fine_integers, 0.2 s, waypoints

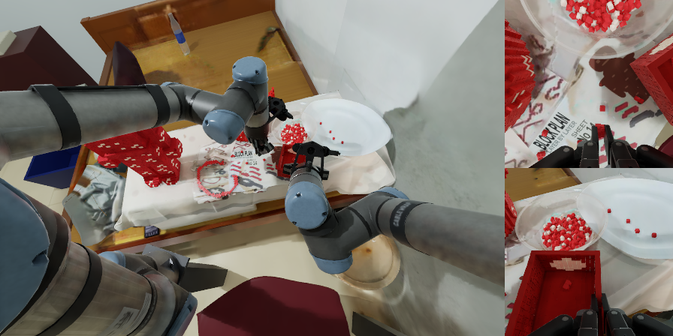R 442 24 69, 68 4 -74, 4 -100 -2, 7. L 466 186 67, -4 3 -100, -57 -82 0, 10. Camera 121 27 654, 42 25 -88, 27 -95 -14
44247,2413,6930,-28963,-491,-11298,679,46646,18557,6720,-29852,9247,784,1048

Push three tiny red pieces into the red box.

44259,2408,6941,-28958,-493,-11301,0,46622,18107,7176,-29886,9000,936,0
